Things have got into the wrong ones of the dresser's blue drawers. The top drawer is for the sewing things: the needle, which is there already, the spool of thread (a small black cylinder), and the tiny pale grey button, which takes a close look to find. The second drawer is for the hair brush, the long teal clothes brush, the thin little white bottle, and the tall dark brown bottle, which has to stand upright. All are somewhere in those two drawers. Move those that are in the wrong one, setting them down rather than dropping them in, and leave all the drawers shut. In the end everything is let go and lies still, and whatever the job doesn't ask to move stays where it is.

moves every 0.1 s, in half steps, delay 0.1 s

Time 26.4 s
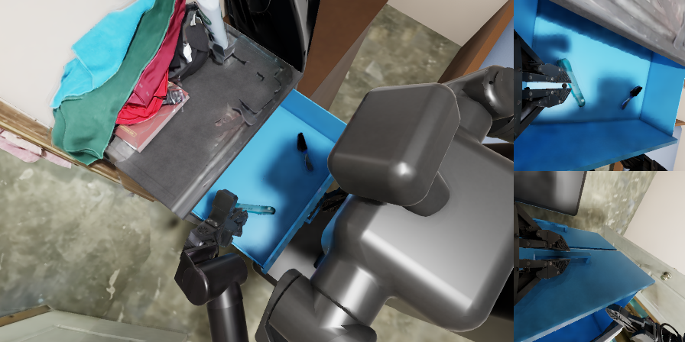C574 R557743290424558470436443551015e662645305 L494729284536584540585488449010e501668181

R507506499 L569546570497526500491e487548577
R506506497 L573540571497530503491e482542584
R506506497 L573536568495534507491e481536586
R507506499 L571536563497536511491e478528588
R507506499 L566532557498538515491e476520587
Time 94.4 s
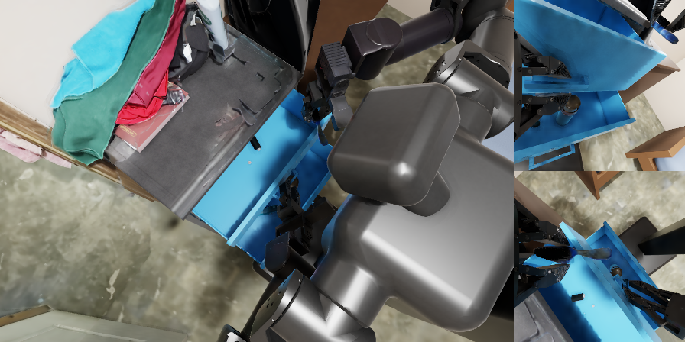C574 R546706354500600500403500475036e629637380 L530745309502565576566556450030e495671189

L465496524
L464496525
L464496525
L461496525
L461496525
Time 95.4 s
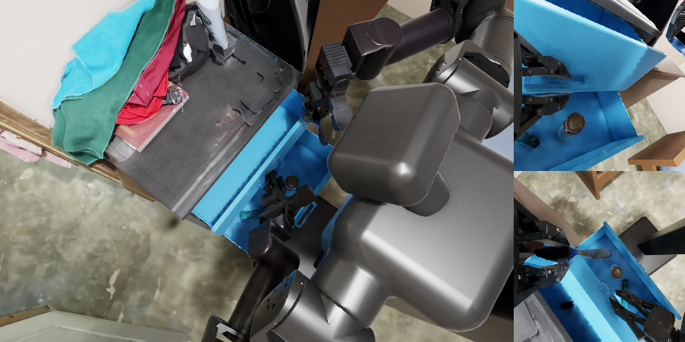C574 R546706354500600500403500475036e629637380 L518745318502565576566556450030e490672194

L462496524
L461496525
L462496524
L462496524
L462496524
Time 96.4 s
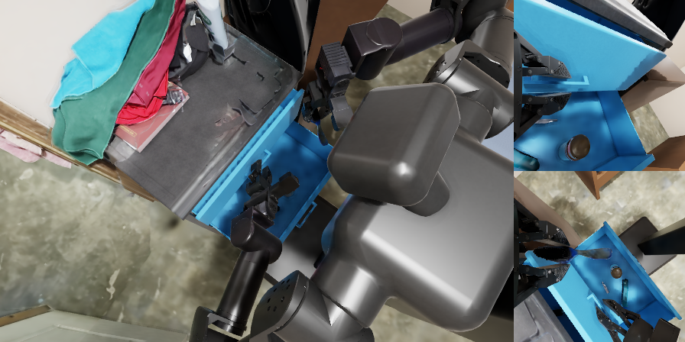C574 R546706354500600500403500475036e629637380 L507746327502565576566556450030e487672200

L462496524
L471494519
L475494515
L477496513
L480496510
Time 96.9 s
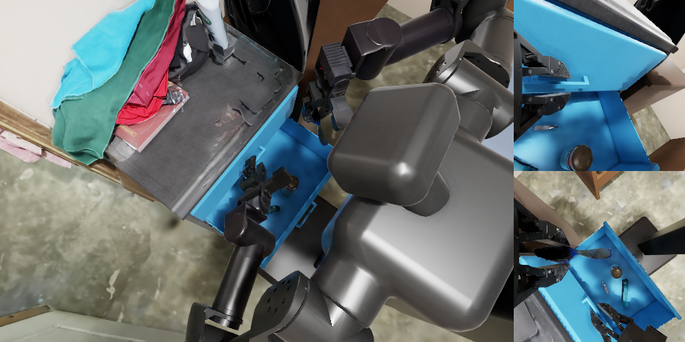C574 R546706354500600500403500475036e629637380 L502745330502565576566557450030e485672203

L481494509
L480494508
L480494508
L487480504
L494466497
L502452490
L509452483
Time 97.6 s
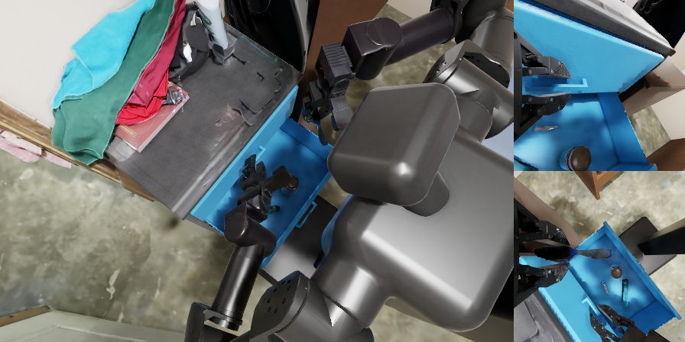C574 R546706354500600500403500475036e629637380 L502742330501565576566557450030e485671201

L521440467
L526422452
L529422449
L528430453
L517462474
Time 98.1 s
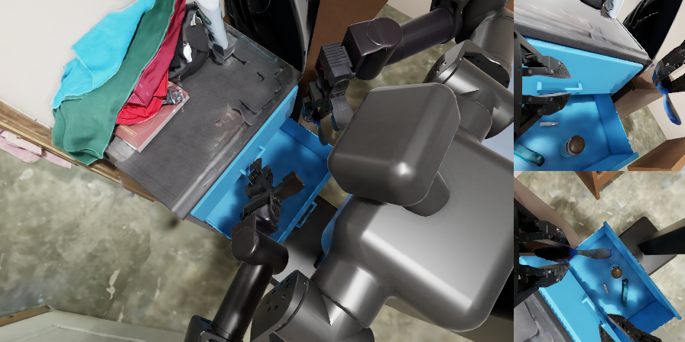C574 R546706354500600500403500475036e629637380 L507725321501564577565558451030e483666193

L507490490
hold
hold
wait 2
R499506501e499504499
R490520504497504500490e496510498
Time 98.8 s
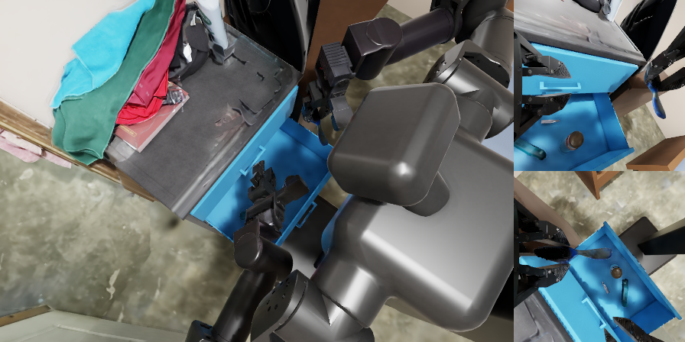C574 R546706354500600500403500475036e628637380 L509722318501564577565558451030e483664191

R481540506494508503490e492520497
R473562512493510504490e489530494
R473584512491510502490e483538491
R471602507491510502490e476546489
R474618505493510501490e472550487
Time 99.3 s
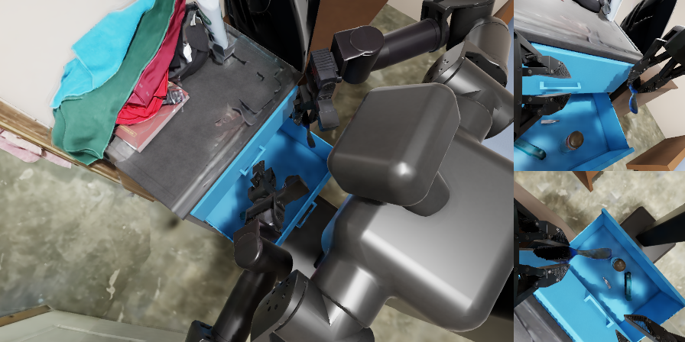C574 R541718356497600495402496481036e626643379 L509722318501564577565558451030e483664191

R480634499492508500490e465552486
R488646492493504498490e460554483
R498652489e456554481
R507654480499496496490e451550480
R518650478502492493490e449546479
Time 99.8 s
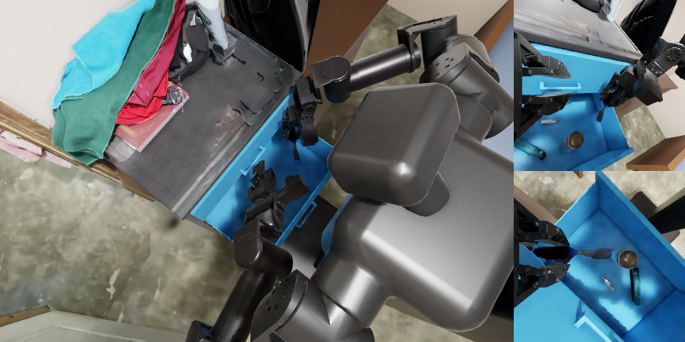C574 R535756355494599490401493487036e616657374 L509722318501564577565558451030e483664191

R525642480505488493490e446542479
R530632483506484495490e449538479
R533618489507482496490e450532478
R536604494507480496490e453528481
R534586501507480496490e457522483
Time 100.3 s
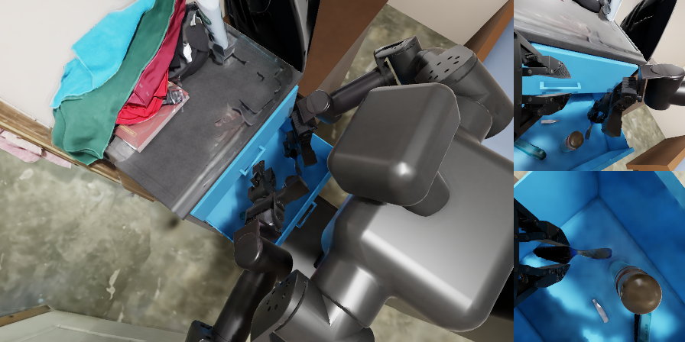C574 R540789351498600494403497475036e603667369 L509722318501564577565558451030e483664191

R529570508509482498490e461518484
R522554512509484498490e468514486
R518538511506486497490e476510489
R510520507504492499490e486504494
R507508505e494502500
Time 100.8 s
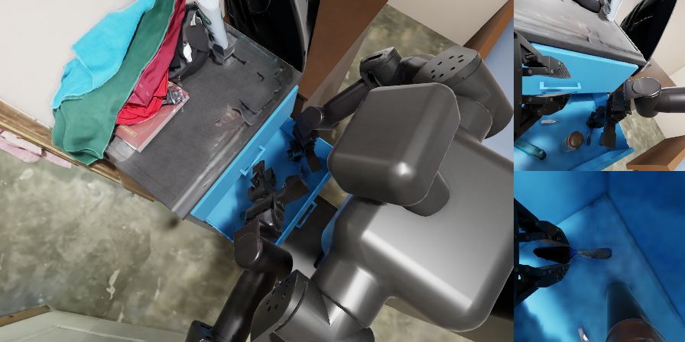C574 R545804352500600500407500462036e595671365 L509722318501564577565558451030e483664191

R504502502
hold
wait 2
R501506501
R501510501
R501510499
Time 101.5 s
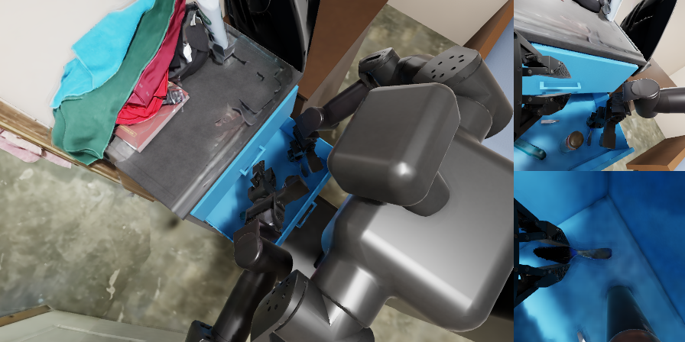C574 R546805353500600501408500461036e594671365 L509722318501564577565558451030e483664191

R501510499
R503510497
R503510497
R503512497
R504510496
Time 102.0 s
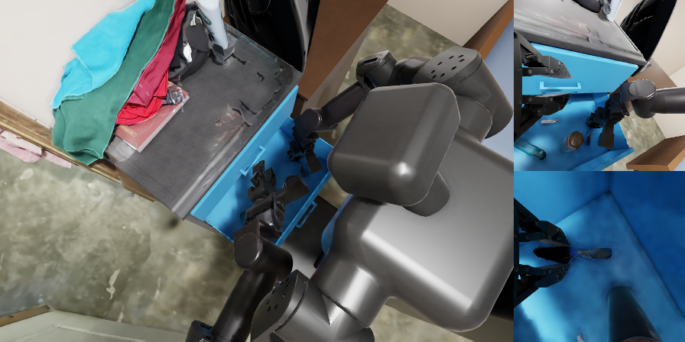C574 R545807353500600501408500461036e593672364 L509722318501564577565558451030e483664191

R506508497
R504508496
R506508495
R506508495
R507508496
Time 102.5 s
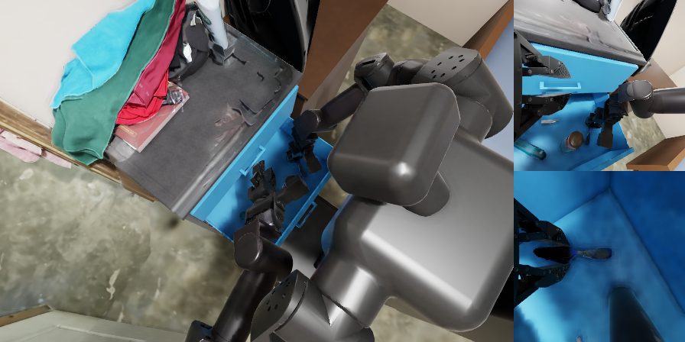C574 R545808353499600501408500461036e592673363 L509722318501564577565558451030e483664191

R507508496
R506510495
R500500500
R500500500
R501500499
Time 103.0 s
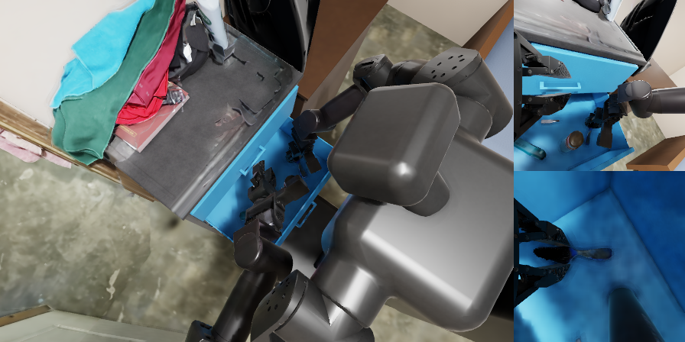C574 R545809354500600501408500461036e591673362 L509722318501564577565558451030e483664191

hold
R503500500500500500527
R503500500500500500527
R503500500500500500524
R501500499500500500510
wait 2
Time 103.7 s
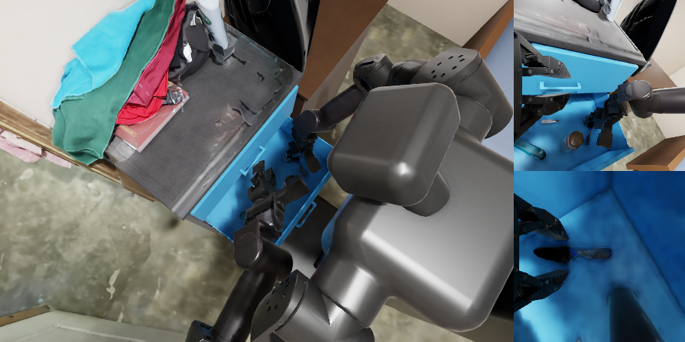C574 R545809354500600501408500461061e592672363 L509722318501564577565558451030e483664191

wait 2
R501466499
R503432497
R505410490493510510500
R507400478485518516500
R524408470481522518500
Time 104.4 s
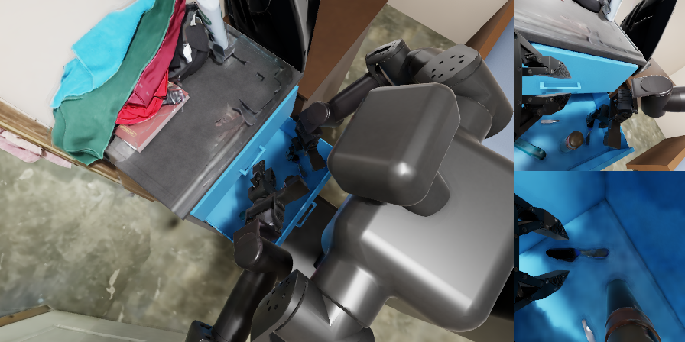C574 R546795352496600498406496465061e602666370 L509722318501564577565558451030e483664191

R526414463479522519500
R529418460479524519500
R528418463479524519500
R531418463479524519500
R530418464479524519500
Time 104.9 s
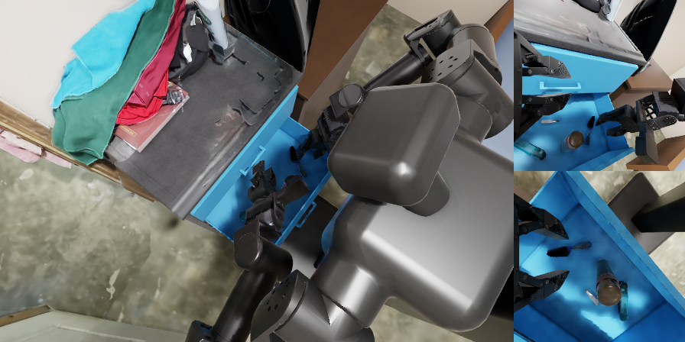C574 R552773343476595482404474489061e623650376 L509722318501564577565558451030e483664191

R528428466482520516500
R525436471484518515500
R516464482490510507500
R509492495
R497498497
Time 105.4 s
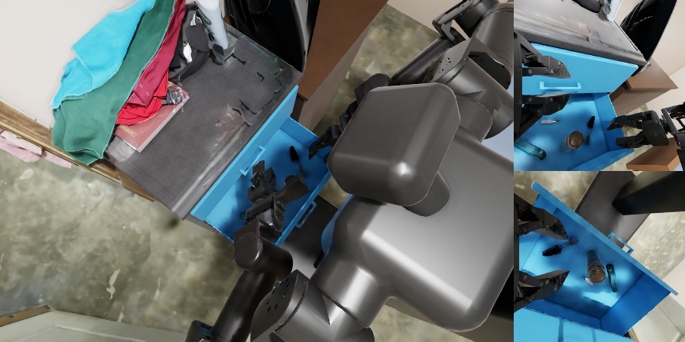C574 R557759336462589475407463507061e633637378 L509722318501564577565558451030e483664191

hold
hold
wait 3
R499500496499502501500e500502500
R495500483497508506500e500504497
R497500464494514508500e503508494
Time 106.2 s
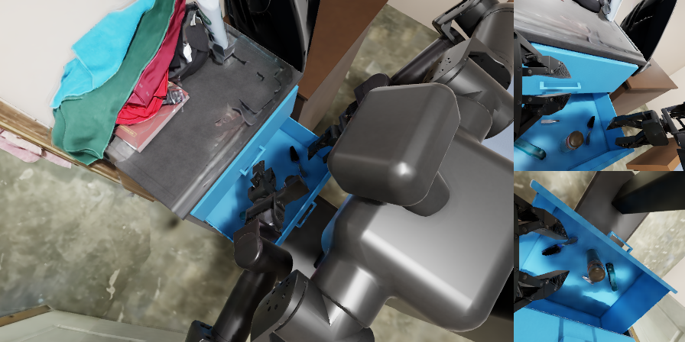C574 R556758336460588475408461509061e633637377 L509722318501564577565558451030e483664191

R502498446490520509500e505512493
R508496441490526509500e505514490
R520494439491530511500e506516489
R531492439493532510500e508516488
R545490442496530504500e509518486
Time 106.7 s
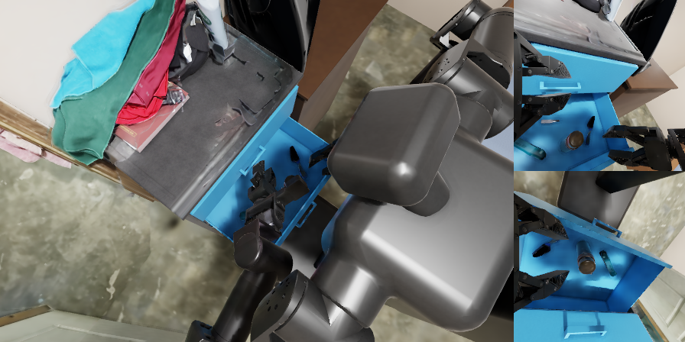C574 R557757325445582481418453532061e634640375 L509722318501564577565558451030e483664191

R553486448500530503500e509518486
R561482455501528501500e509516486
R570478458503522500500e509514486
R570476463506516497500e508512488
R565476467507512496500e508512488
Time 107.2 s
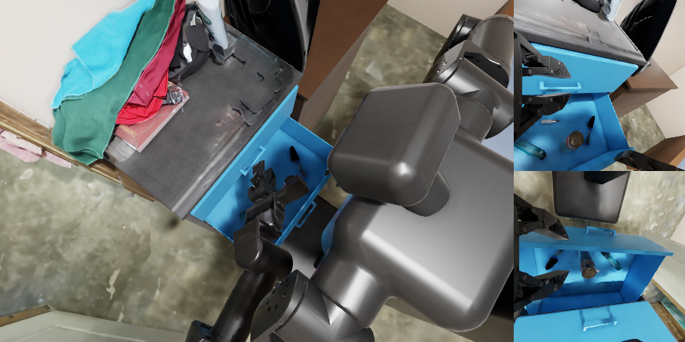C574 R570752316440580499430448550061e636644372 L509722318501564577565558451030e483664191

R554474473506508497500e506510489
R543480479503506497500e505504493
R527488488e504502496
R512494492e501502499
R504498499
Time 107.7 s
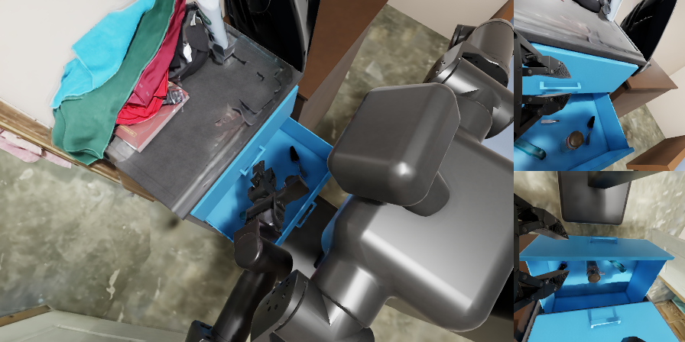C574 R580748312441581506433448552061e637646370 L509722318501564577565558451030e483664191

hold
hold
hold
hold
R499512499503500500469
R497524497503500500469
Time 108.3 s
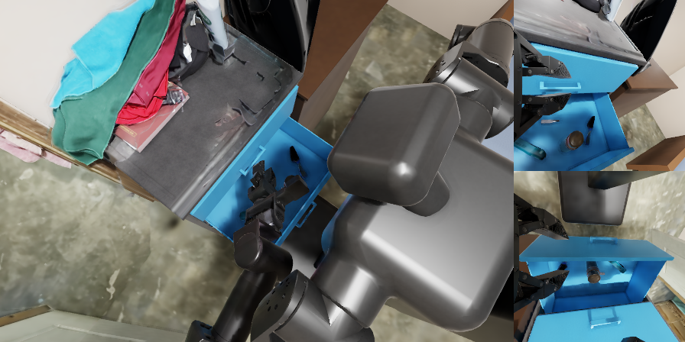C574 R581748312441581506433448552058e637646370 L509722318501564577565558451030e483664191

R495528494500500500476
R496528496500500500491
R496530496
R496528496
R496526496
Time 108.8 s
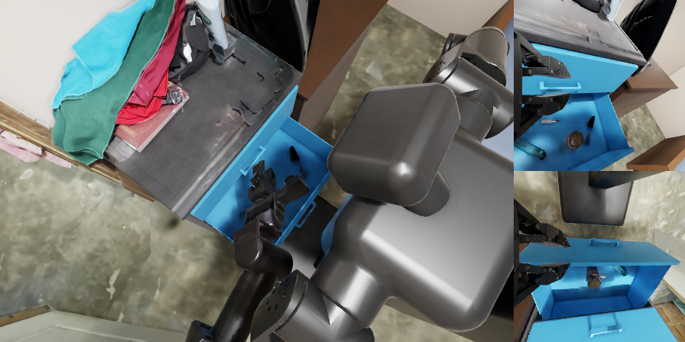C574 R580755311442581506433447552031e635651368 L509722318501564577565558451030e483664191

R496528496
R497530494
R496530496
R496530496
R496528496
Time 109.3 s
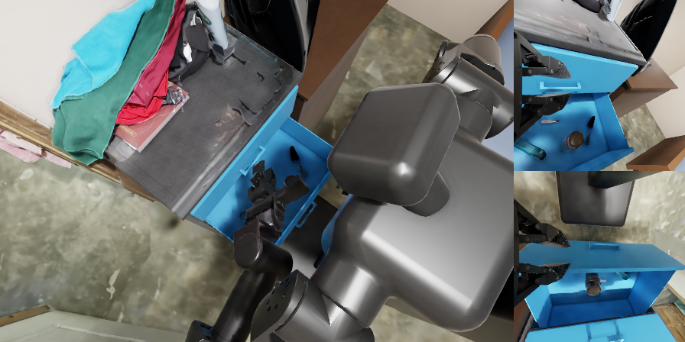C574 R580761310442581506433447552031e633655366 L509722318501564577565558451030e483664191

R497528494
R497526494
R493526498
R490528501
R489528502
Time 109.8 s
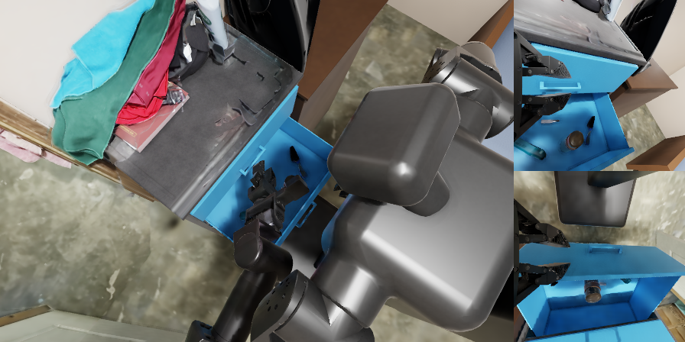C574 R579769309442581506433447552031e631660364 L509722318501564577565558451030e483664191

R489528502
R486528502
R484528504
R487518504
R485508511
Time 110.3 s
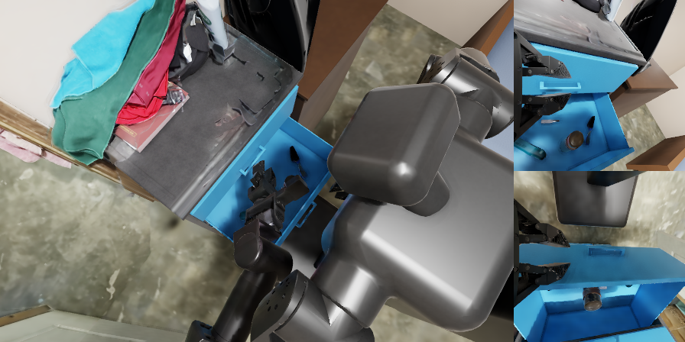C574 R576775309442581506433447552031e629663362 L509722318501564577565558451030e483664191

R478502515
R477500519
R479500516
R482500513
R477500516
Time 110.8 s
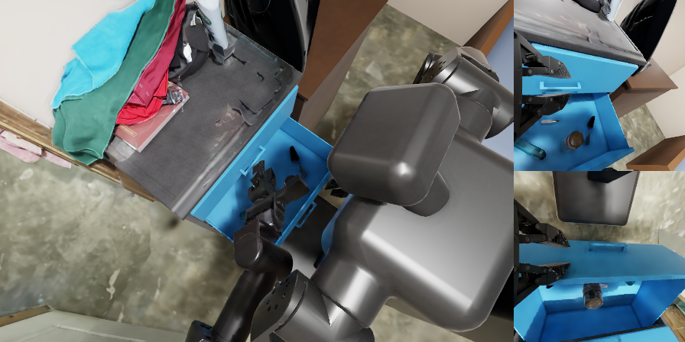C574 R573776312442581506432448552031e627663363 L509722318501564577565558451030e483664191

R474498519
R471498524
R463498528
R463498528
R463496528
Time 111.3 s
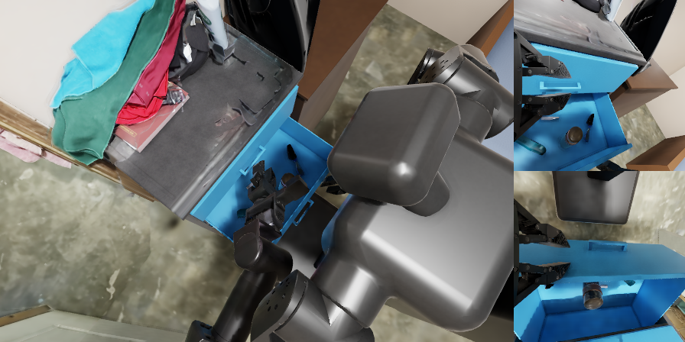C574 R568777315443582505432449552030e626663365 L509722318501564577565558451030e483664191

R465496527
R465496527
R471496524
R471496524
R469498523
